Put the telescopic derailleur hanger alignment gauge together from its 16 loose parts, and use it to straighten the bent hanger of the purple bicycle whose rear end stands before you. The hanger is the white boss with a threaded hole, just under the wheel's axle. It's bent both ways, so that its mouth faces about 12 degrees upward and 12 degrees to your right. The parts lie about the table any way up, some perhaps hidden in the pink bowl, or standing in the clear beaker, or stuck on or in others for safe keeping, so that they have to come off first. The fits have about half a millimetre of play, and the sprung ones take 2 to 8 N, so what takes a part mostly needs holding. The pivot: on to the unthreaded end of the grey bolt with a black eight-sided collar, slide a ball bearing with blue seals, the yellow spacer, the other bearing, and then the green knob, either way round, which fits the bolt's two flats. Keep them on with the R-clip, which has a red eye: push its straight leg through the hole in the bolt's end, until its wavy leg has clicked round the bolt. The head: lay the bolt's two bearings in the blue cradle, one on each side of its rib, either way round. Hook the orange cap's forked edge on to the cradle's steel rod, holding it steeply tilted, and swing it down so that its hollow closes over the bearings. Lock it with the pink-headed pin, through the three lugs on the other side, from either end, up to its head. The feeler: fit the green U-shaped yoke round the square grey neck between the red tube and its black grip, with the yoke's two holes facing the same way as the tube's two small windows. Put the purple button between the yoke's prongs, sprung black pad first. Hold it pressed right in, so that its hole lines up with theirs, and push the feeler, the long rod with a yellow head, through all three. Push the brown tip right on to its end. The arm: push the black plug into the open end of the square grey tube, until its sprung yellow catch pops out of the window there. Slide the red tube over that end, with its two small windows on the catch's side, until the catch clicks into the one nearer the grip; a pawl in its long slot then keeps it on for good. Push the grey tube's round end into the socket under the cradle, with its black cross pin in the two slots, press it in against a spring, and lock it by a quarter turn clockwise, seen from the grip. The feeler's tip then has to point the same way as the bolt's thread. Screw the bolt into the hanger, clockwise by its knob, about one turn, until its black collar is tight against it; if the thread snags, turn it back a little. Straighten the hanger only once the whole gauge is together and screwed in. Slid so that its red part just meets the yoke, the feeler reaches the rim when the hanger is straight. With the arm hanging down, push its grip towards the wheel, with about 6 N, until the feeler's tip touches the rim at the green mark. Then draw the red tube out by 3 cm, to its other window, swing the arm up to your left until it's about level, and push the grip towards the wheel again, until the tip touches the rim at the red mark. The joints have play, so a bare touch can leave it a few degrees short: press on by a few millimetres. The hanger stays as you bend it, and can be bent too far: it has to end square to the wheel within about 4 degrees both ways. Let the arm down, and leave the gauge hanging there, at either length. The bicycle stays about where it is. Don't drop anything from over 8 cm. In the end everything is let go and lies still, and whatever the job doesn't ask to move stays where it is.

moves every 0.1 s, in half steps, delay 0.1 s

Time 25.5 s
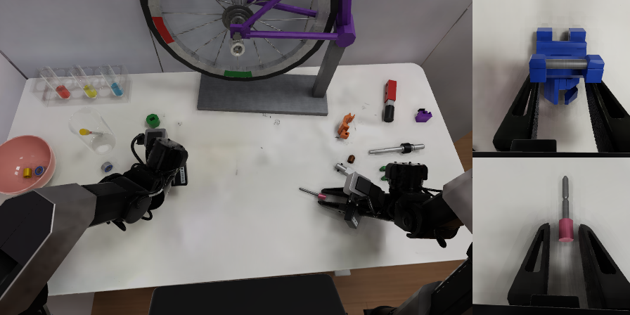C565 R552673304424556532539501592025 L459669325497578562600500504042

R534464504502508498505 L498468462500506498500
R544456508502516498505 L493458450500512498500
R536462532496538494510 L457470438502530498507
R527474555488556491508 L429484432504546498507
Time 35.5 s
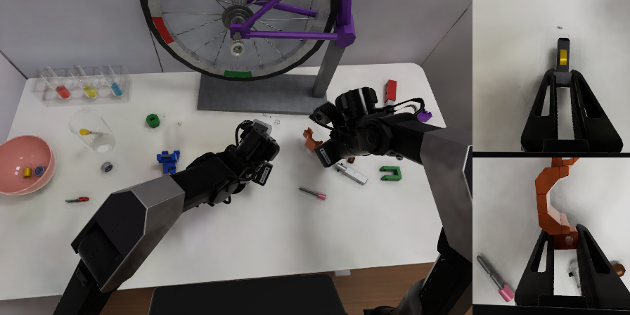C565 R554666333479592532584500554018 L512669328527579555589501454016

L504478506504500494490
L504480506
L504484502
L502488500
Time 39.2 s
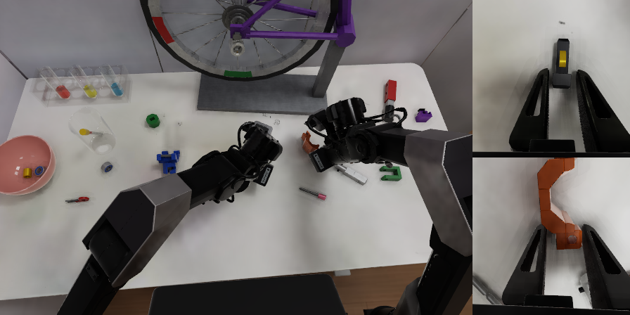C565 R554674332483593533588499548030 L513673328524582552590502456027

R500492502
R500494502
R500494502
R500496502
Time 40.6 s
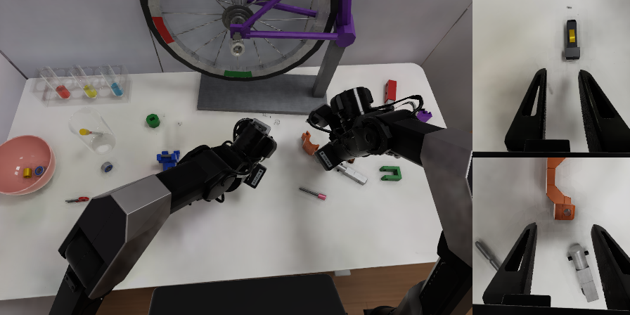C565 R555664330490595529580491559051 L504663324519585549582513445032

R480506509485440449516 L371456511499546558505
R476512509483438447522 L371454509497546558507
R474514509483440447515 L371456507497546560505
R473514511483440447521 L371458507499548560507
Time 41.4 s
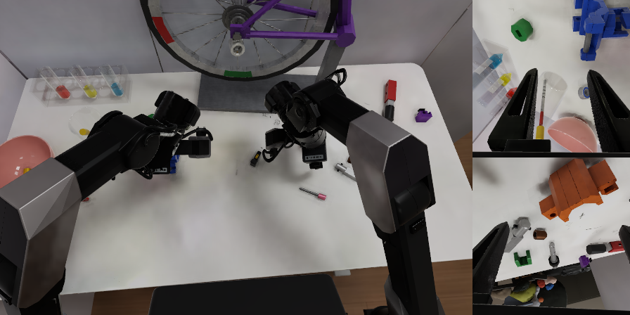C565 R550661334541588524492477597097 L454648328476584549491549413047

R474512509483438447500 L368460501497546560500
R478512505486450455500 L370462501499544558500
R482512503490462465500 L376464502499542554500
R490508501495478482500 L406474497500530538500
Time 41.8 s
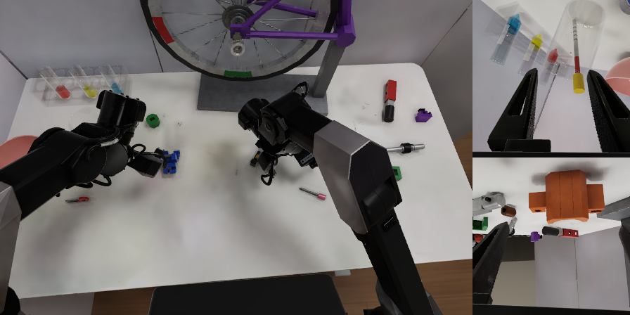C565 R547661336557574536451496587097 L430640330462570560441531426047

R494506498498492492500 L436482495501520524500
L472494497501510510500
L490500497
hold
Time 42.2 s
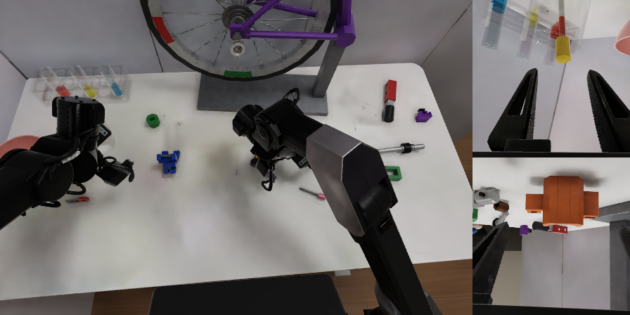C565 R545662336559571539445500584097 L419637330459564565428521434047

hold
hold
R508512502500500502492
R514522507500502502492
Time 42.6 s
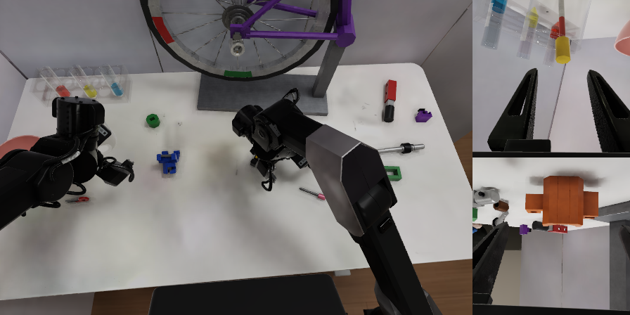C565 R545662336559571539445500584095 L419638330459564565428521434047

R514514503500502502495
R514514505
R512516505
R512514505
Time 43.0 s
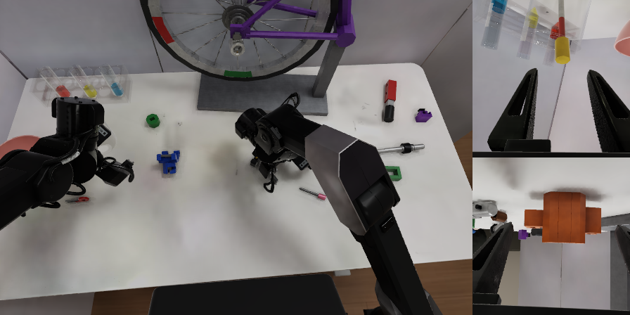C565 R547667337559571539445500583089 L419638330459564565428522434047

R512512505
R510510505
R510508505
R510510505
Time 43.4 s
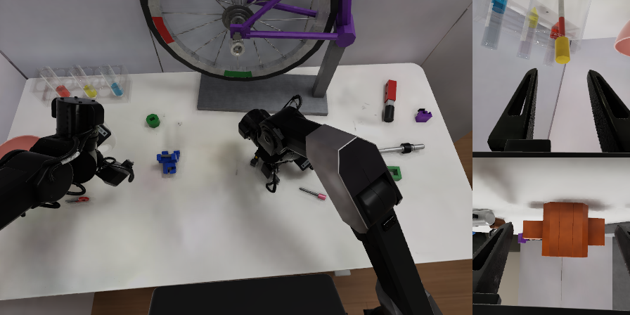C565 R548669338559571539445500583089 L419638330459564565428522434047

R510508505
R508504502
R506502502
R504500502498502502460
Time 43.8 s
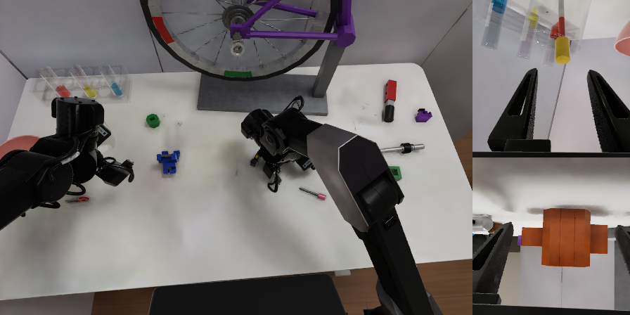C565 R550671339559571539445500583089 L419638330459564565428522434047

R502498500498502502460
R502498502500500500460
R502498502500500500460
R502498500500500500460
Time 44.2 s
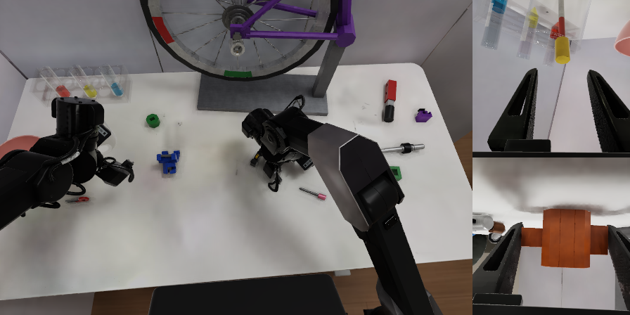C565 R550671339559571538445501584071 L419638330459564565428522434047

R502500500500500500460
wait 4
R498484500
R496468500
R496450502504506508490
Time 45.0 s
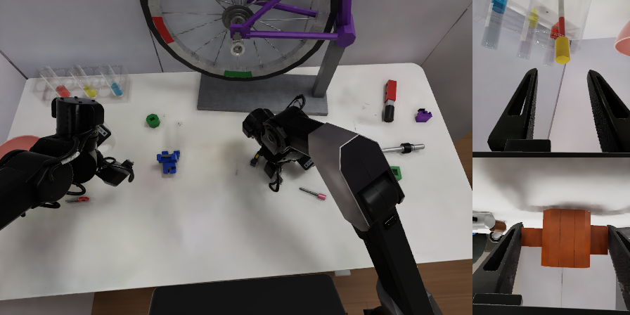C565 R550670338560571537445502584071 L419638330459564565428522434047

R498440504505510516490
R496460504506522536490
R496484506507532552490
R500498506507540562490
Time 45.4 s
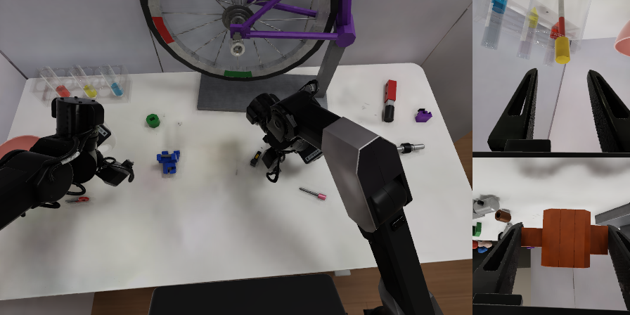C565 R549663338550581532455492589071 L419638330459564565428522434047

R502500508508544569490
R506496506508544569490
R508494504509546567490
R508492504509546567490
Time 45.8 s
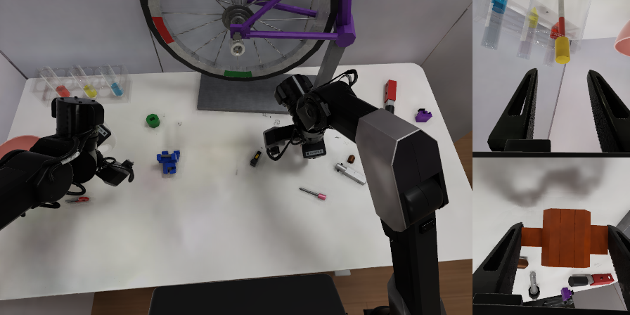C565 R546665339514596525492476597071 L419638330459564565428522434047

R506492504508544569490
R508492504508544569490
R510494505509546567490
R510496503507544566490
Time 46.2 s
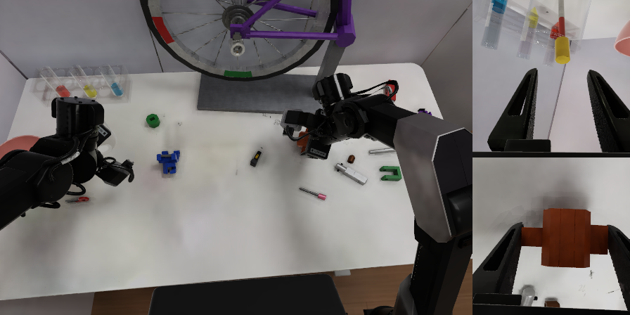C565 R545666340475592531535479591071 L419638330459564565428522434047

R508498500507542566490
R508500500505534552490
R508502498504526538490
R504500498503514520490
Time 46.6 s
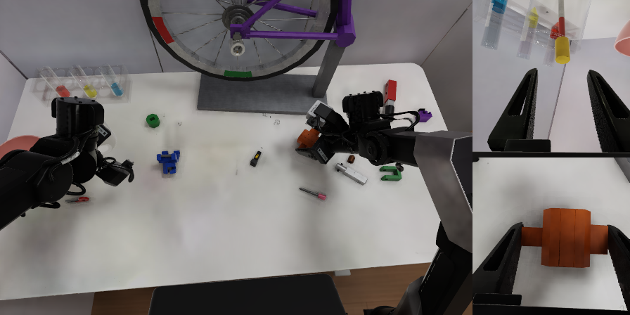C565 R545666341449574544564497577071 L419638330459564565428522434047

R504500496502504506490
hold
R498496502
hold
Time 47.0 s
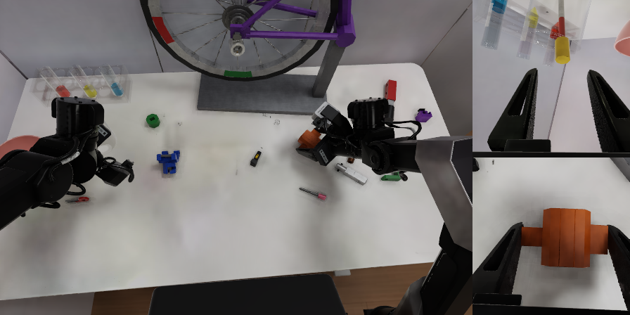C565 R546666341447571547567500574071 L419638330459564565428522434047

hold
R496508500
R494516500500498500490
R494524498
R494520498
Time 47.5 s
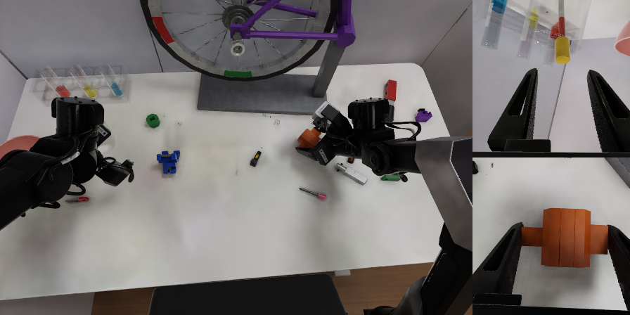C565 R545666341447569548567499574071 L419638330459564565428522434047

R496522496498498500490
R496522498
R496522498
R498520498
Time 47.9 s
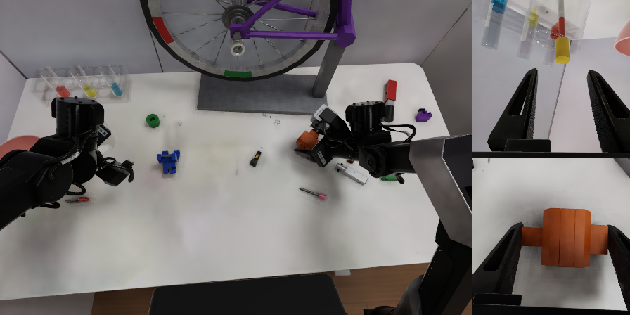C565 R545669341446569548567500575071 L419638330459564565428522434047

R498516498
R498510498
R498508498
R498506498
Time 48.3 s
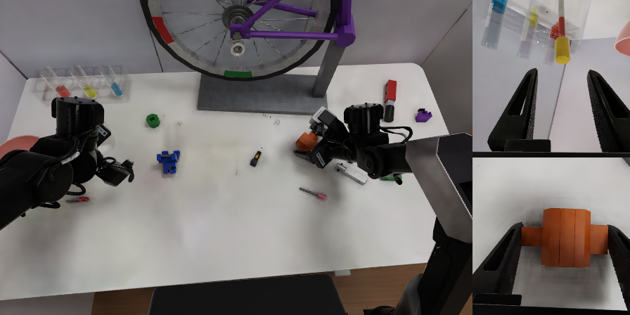C565 R545671341446570548567500575071 L419638330459564565428522434047

R498504498
R498504498
R498504498
R498504498
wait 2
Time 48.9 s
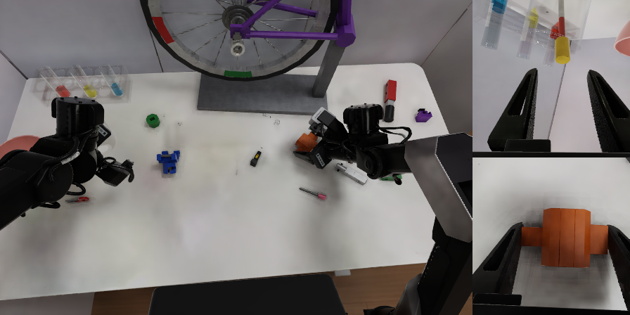C565 R545672341446570548566500575071 L419638330459564565428522434047

hold
hold
R500500500500498498514
R500500500500498498514
R500500500500500500511
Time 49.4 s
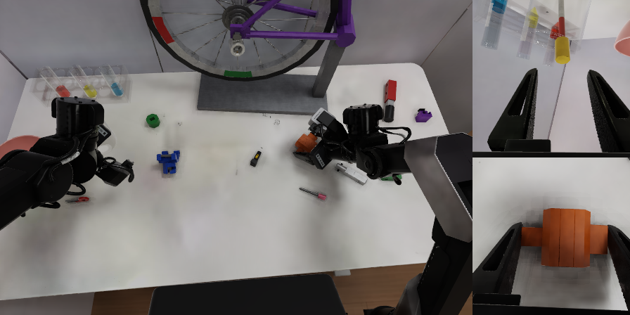C565 R545672341446570547566500575077 L419638330459564565428522434047

hold
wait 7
R508488496
R514478493
R529460485498500496500
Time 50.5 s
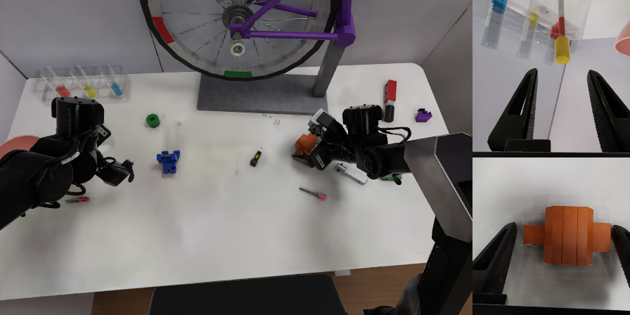C565 R545672340446571546565501576083 L419638330459564565428522434047

R541444482501498490500
R561450479494488470492
R577464478487480451492
R587478477479476441490
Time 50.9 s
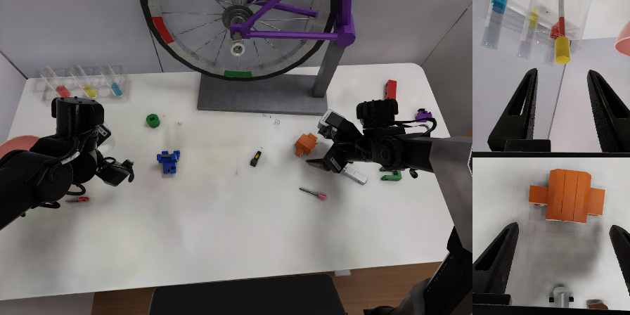C565 R554667334455582536558496581078 L419638330459564565428522434047

R592490473475472435494
R592494473473470433494
R588500471469470432500
R586500470469470432500
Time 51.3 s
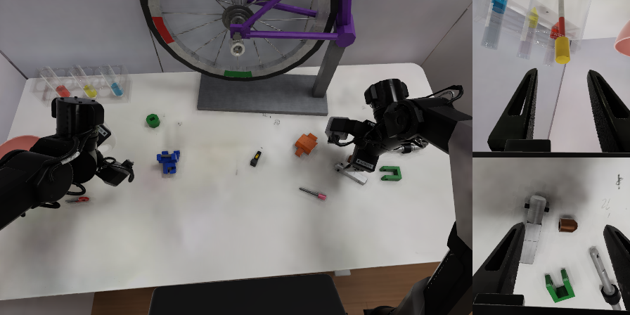C565 R573663328494599516535487593068 L419638330459564565428522434047

R586502468469470432500
R576504468471472440500
R568504469473474447500
R543504482484482465500
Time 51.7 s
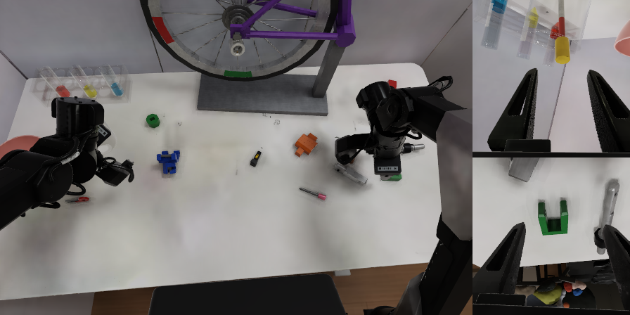C565 R591663322539592501510495599068 L419638330459564565428522434047

R521506489491492483500
R508502496496496492500
hold
hold
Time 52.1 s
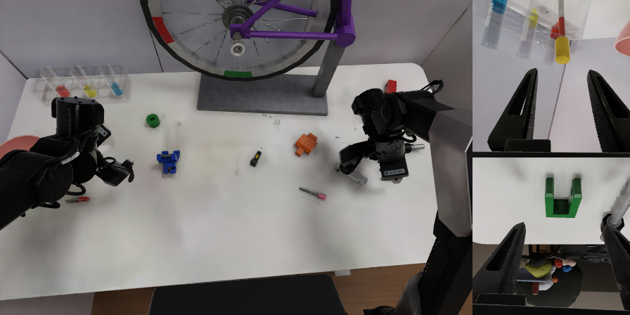C565 R595663320550587498504500600068 L419638330459564565428522434047

hold
hold
R506512498500500500483
R510522497500502502483
R512528495498502502491
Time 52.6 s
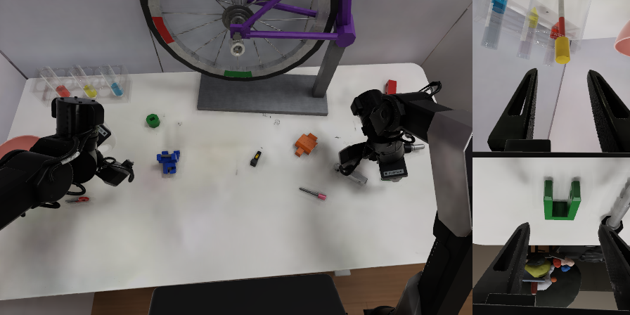C565 R595664320550587499503500600056 L419638330459564565428522434047

R514528495
R512526495
R510522497
R508516498
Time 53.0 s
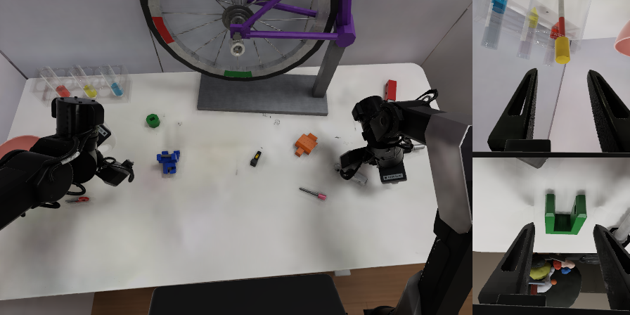C565 R597669320550587498503500600051 L419638330459564565428522434047

R508514498
R508514496
R508514496
R506510498
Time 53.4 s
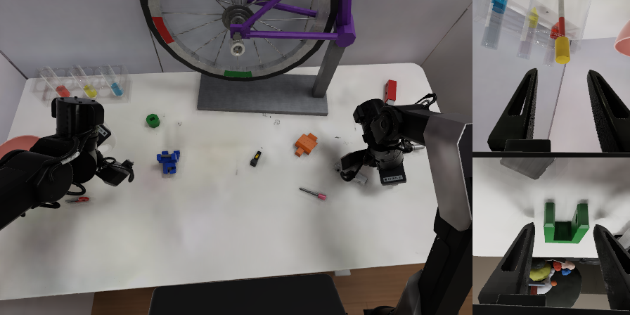C565 R598672320550587498503500600051 L419638330459564565428522434047

R504506498
R504504498
R504502498500502502460
R502502500500502502460
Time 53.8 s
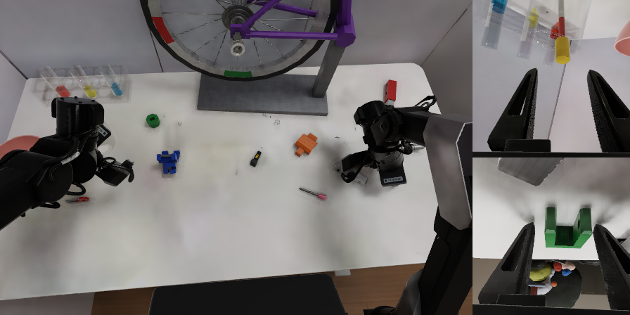C565 R599673319550587498503500600044 L419638330459564565428522434047

R502500500500500500463
R500500500500500500469
R500500500500500500469
R500500500500500500469
